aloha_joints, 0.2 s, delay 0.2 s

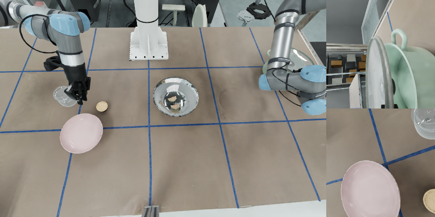R joints 39 -69 116 -94 88 169, 528 -294 201, 44 -14 -89, -84 27 -46, 30. L joints -66 -111 -68 -37 -110 -53, 379 801 156, -83 41 -38, 34 -17 -93, 13. Camera 857 24 807, -41 6 -91, 6 100 3
[-1.150, -1.945, -1.194, -0.641, -1.929, -0.921, 0.15, 0.677, -1.210, 2.022, -1.638, 1.536, 2.953, 0.34]

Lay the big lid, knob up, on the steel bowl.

[-1.202, -1.932, -1.296, -0.539, -1.885, -0.889, 0.00, 0.677, -1.210, 2.022, -1.638, 1.536, 2.953, 0.34]
